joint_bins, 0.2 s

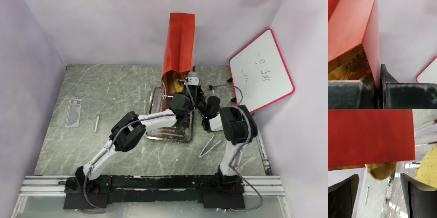R joints 8 112 37 70 -26 63, 431 -137 110, 82 56 -7, 19 -39 -90, 58. L joints -59 141 111 68 -44 20, 448 -164 304, 89 -10 44, -18 -97 14, 3. Camera -166 -12 971, 51 -3 -86, -1 -100 3

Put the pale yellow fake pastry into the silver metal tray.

128 129 132 124 128 128 174 128 128 128 128 128 128 0
